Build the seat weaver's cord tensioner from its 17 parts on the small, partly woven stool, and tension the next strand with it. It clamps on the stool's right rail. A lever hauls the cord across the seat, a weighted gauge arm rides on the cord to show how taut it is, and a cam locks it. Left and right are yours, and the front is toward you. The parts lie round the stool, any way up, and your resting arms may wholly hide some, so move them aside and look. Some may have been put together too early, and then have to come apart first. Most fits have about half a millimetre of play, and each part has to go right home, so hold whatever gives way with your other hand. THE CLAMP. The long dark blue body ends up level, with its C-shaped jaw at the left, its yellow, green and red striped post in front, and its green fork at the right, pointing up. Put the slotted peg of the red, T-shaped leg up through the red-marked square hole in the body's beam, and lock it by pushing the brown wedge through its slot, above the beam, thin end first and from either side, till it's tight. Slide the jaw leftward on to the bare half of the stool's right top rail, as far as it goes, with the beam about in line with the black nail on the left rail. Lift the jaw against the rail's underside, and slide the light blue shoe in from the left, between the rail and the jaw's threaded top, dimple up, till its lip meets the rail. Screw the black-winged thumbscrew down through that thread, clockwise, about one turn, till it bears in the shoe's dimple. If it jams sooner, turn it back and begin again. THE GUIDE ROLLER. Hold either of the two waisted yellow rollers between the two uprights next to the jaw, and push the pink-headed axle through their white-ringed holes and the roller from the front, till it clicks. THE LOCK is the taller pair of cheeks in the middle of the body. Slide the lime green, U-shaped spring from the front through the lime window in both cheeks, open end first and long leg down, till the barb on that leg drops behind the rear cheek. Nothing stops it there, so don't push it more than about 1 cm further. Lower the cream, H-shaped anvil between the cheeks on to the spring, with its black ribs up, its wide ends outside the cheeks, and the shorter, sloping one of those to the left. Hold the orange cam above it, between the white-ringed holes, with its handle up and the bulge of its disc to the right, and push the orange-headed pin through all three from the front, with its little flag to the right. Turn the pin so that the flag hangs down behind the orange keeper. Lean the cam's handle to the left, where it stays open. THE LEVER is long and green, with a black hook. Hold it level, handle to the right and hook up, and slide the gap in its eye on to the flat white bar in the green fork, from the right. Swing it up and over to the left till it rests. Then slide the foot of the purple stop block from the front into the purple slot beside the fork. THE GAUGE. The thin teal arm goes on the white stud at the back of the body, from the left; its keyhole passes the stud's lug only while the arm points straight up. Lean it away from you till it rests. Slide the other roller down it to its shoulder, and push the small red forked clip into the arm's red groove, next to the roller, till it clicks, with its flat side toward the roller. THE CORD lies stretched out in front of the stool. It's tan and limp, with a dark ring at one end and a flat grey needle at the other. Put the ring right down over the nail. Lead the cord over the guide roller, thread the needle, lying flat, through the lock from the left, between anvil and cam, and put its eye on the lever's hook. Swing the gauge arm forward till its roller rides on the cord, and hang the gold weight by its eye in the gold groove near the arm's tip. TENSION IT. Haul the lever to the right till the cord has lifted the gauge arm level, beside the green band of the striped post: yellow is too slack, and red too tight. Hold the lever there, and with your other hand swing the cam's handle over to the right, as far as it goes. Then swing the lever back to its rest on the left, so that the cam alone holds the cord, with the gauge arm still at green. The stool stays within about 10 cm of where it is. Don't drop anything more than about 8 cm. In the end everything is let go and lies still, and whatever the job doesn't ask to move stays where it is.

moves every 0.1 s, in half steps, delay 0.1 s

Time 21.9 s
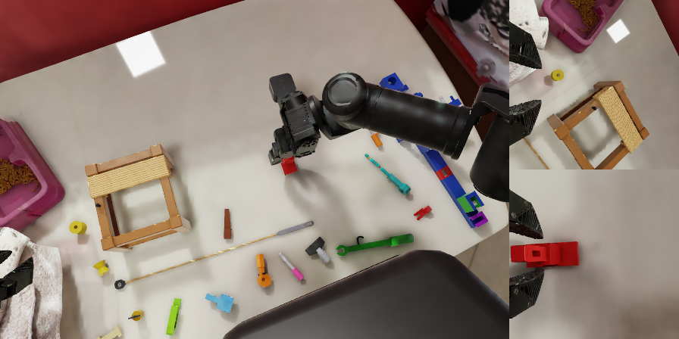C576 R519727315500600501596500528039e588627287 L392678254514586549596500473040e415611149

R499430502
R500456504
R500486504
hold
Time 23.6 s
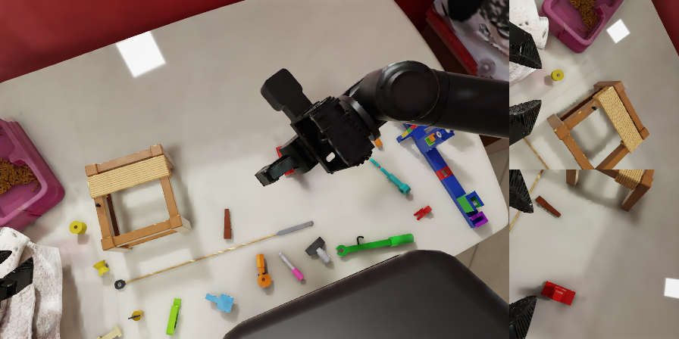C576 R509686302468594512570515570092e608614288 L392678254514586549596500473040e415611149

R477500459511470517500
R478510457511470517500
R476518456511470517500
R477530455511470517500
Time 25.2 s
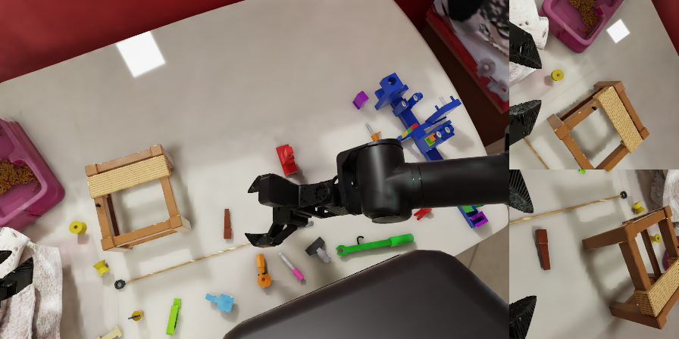C576 R490717277430572498505508600092e609627276 L392678254514586549596500473040e415611149

R486534492
R490536492502498501500
R489528489
R492524493500496500500
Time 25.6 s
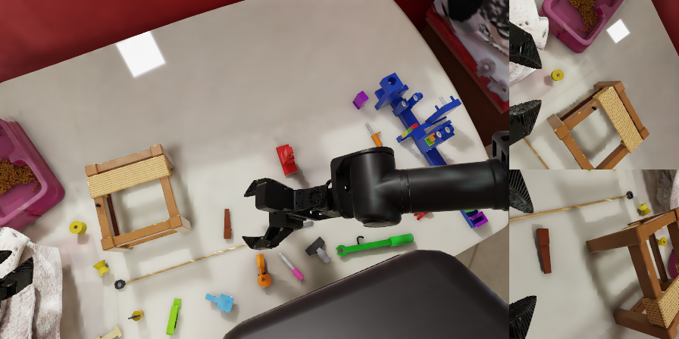C576 R488723277429571498503506600092e606630276 L392678254514586549596500473040e415611149

R492518493
R494516498
R493514497
R495516496501498503500
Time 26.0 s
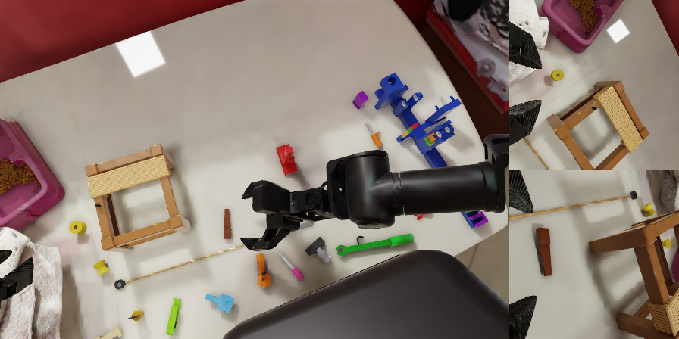C576 R487726277429571497502506600092e604631275 L392678254514586549596500473040e415611149

R494516493
R500514494
R498504495
hold
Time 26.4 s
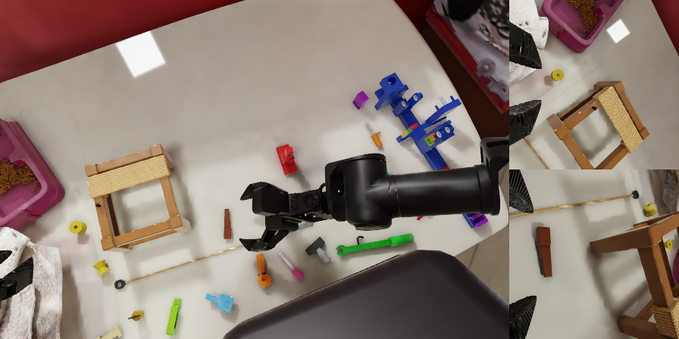C576 R486728276429570497501506600092e602633274 L392678254514586549596500473040e415611149

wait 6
R489524496501496498500
R477546493501492498500
R469542492
R470530499
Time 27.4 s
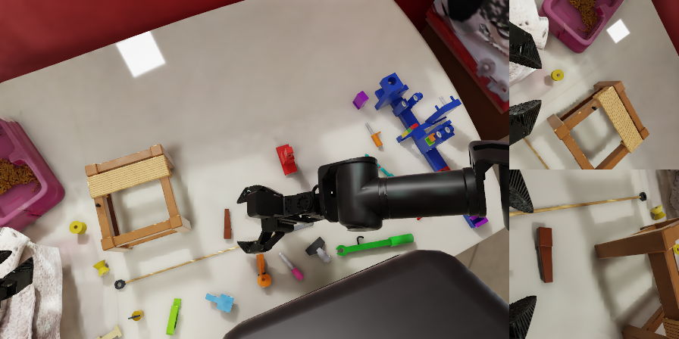C576 R483734275429571494498506600092e598635274 L392678254514586549596500473040e415611149

R477516500
R485510499
R490506498
R494506498
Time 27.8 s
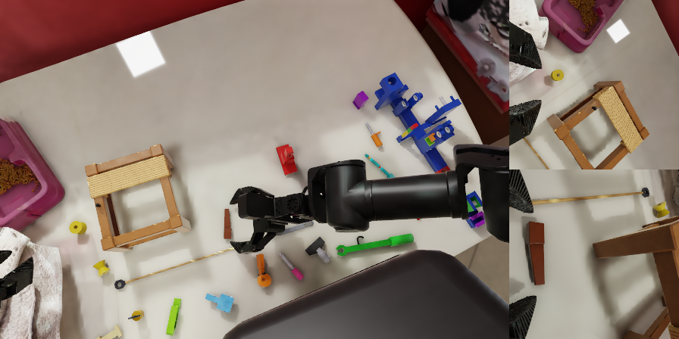C576 R479737275429571494498506600092e593638273 L392678254514586549596500473040e415611149

R496502499
hold
R498500499500500500460
R500500500500500500460
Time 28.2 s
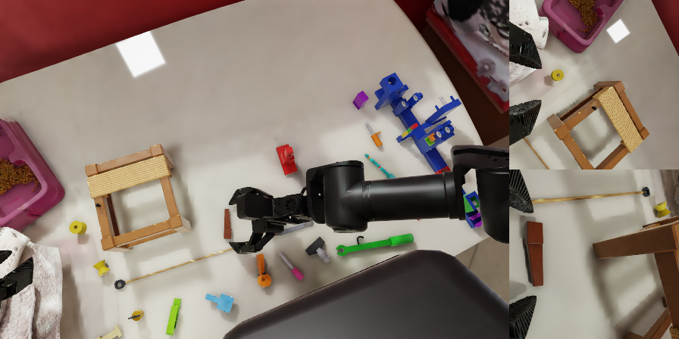C576 R479738275429571494497506600088e592638273 L392678254514586549596500473040e415611149

R500500500500500500460
R510510497499500497460
R510508497499500497460
R508508497499500497460
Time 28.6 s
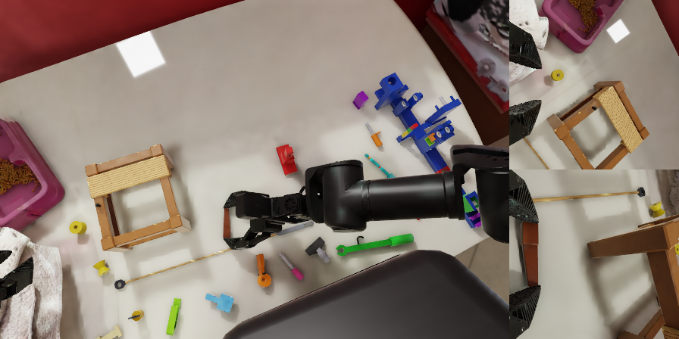C576 R477737275428569494497505600074e593638273 L392678254514586549596500473040e415611149

R508488497
R510468497
R503450503
R491440512
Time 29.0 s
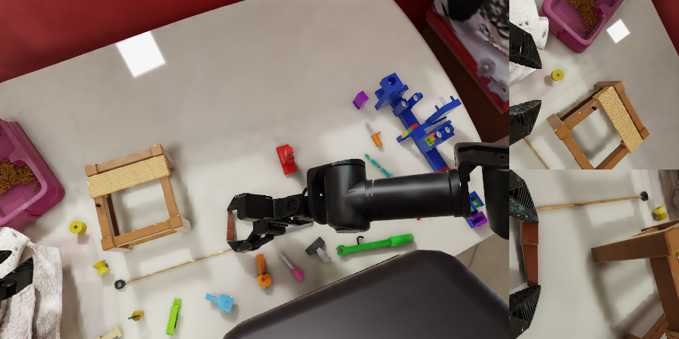C576 R480733273430572493497507600074e595636275 L392678254514586549596500473040e415611149

R489458511
R491478512
R493490508
R493490508
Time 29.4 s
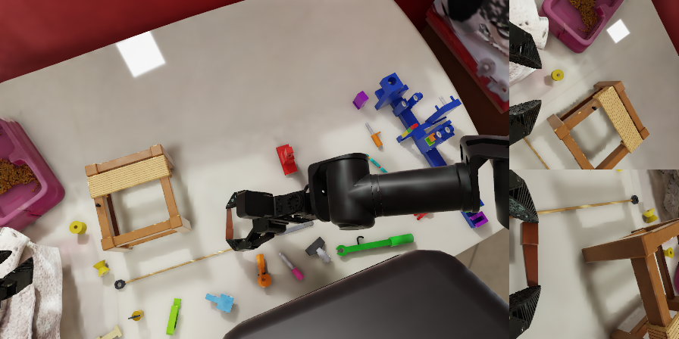C576 R480729274430571493497506600074e597634276 L392678254514586549596500473040e415611149

R493490508
R493490506
R494494504
R497496503
R497498503
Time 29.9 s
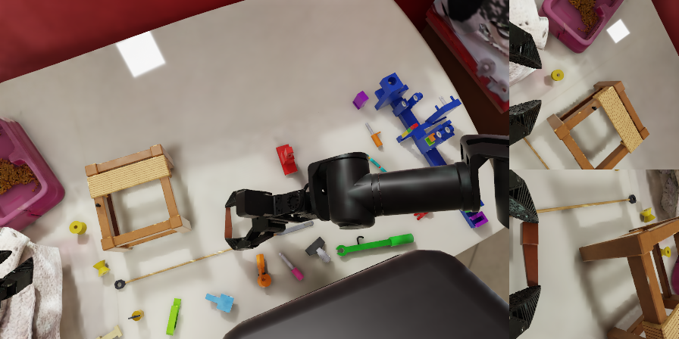C576 R479728274429571494497506600074e597634276 L392678254514586549596500473040e415611149

hold
hold
hold
R511462511507492492490
R521422523515486482490
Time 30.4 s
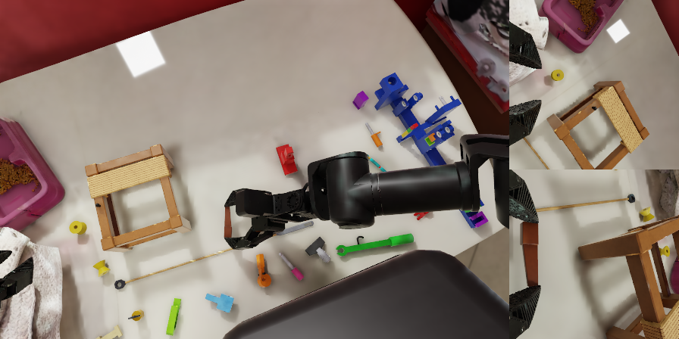C576 R481727274432573493496505600074e597632279 L392678254514586549596500473040e415611149

R523410545521480480490
R529426552522478481490
R536446557523480479490
R539456554521480478490
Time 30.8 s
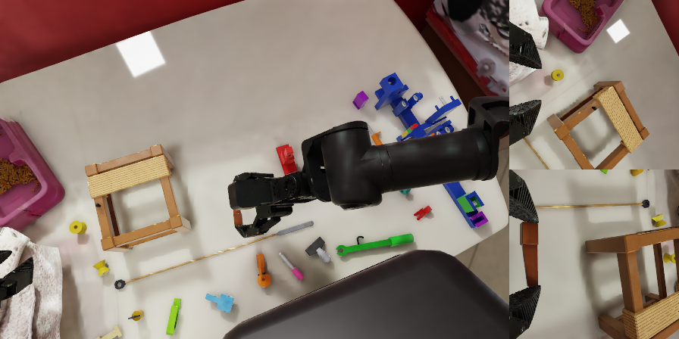C576 R486714282443582495483494598074e597624287 L392678254514586549596500473040e415611149

R522472537513486488490
R525478542516486487490
R542480546519482479490
R522480537514488486490
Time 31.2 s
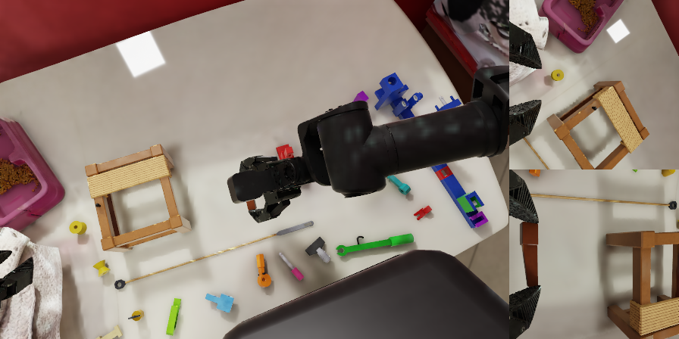C576 R494708291456590499469486594074e595615294 L392678254514586549596500473040e415611149

R523482541514486486490
R538484545519482479490
R525486540516488487490
R524486537514486486490
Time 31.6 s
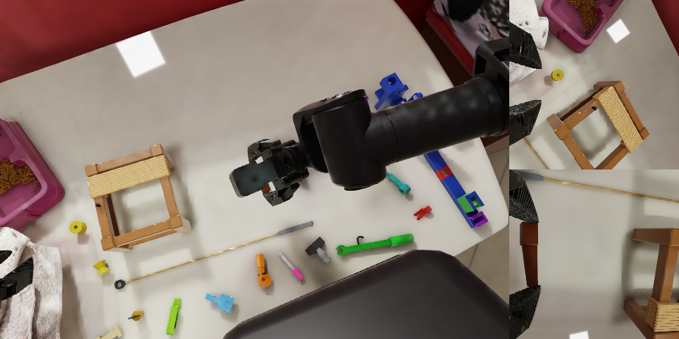C576 R499705298465594505460481589074e593608299 L392678254514586549596500473040e415611149

R542492546517482479490
R526490538514488486490
R525492540514486486490
R540494547519482479490
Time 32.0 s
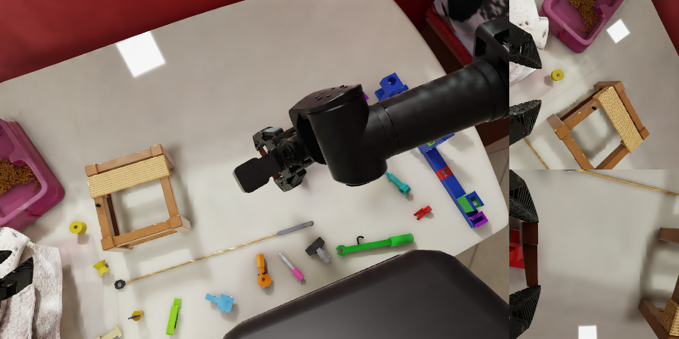C576 R506704305475596510449478583074e590601302 L392678254514586549596500473040e415611149

R530494539514488486490
R528496539514486486490
R541500550517482479490
R530498539513488484490
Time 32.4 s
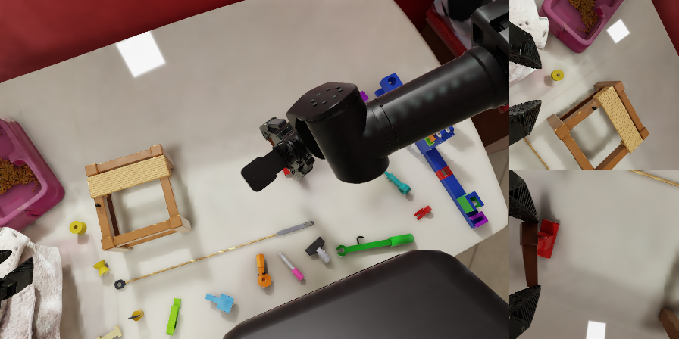C576 R514704314487597519436477573074e586594305 L392678254514586549596500473040e415611149

R529498541514488486490
R541504550518482481490
R532504538513488484490
R530504539515488484490
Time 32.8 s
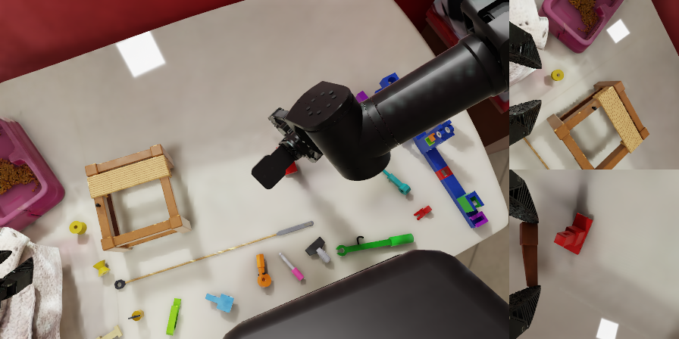C576 R519704321494596527428477566074e582589307 L392678254514586549596500473040e415611149

R539508549519482479490
R534508535513488484490
R531508538512486485490
R538514551518482481490
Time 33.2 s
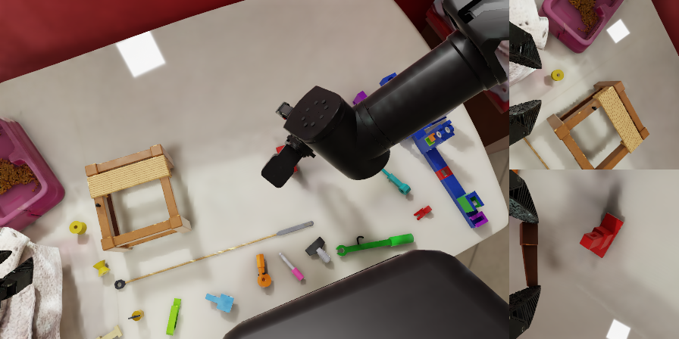C576 R525706329502593536420480556074e577586308 L392678254514586549596500473040e415611149

R534512539513488484490
R531516536513488484490
R537520549518482481490
R534518535513486484490
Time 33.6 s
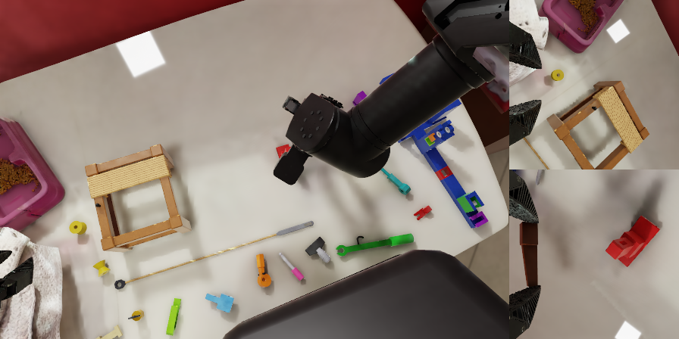C576 R533709339509587548411485544074e571585308 L392678254514586549596500473040e415611149

R533524532513488484490
R535532542516484480490
R533532530511486483490
R529536526510486485490
